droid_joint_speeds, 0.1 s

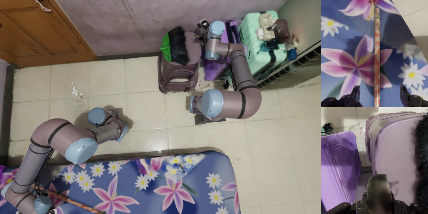R joints 80 -101 127 -138 -89 -2, 479 -343 710, 38 -5 -92, 13 99 0, 36. L joints 231 -74 97 -115 -102 -104, -506 712 680, 9 18 -98, 91 -42 0, 70. Camera -199 17 1824, 20 -2 -98, -8 -100 0

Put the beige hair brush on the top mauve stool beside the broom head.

[0.05, 0.27, 0.19, -0.47, 0.00, -0.01, 1.00, 0.00, 0.00, 0.00, 0.00, 0.00, 0.00, 0.20]
